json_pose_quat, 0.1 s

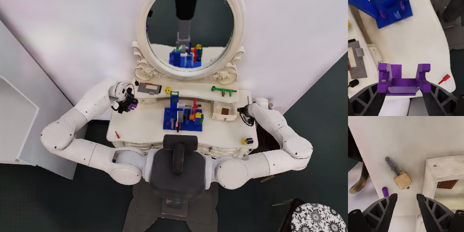R 471 -419 91, 41 -1 -91, 5 100 1, 35. L 387 290 230, 19 -10 -98, -94 28 -21, 45. Camera -199 12 1242, 47 2 -88, 6 -100 1
{"right": {"position": [0.471, -0.419, 0.091], "rotation": [0.212, 0.028, 0.977, 0.001], "gripper": 0.035}, "left": {"position": [0.387, 0.290, 0.230], "rotation": [0.046, -0.593, 0.798, -0.098], "gripper": 0.045}}

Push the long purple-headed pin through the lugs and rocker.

{"right": {"position": [0.478, -0.431, 0.085], "rotation": [0.212, 0.027, 0.977, -0.002]}, "left": {"gripper": 0.000}}
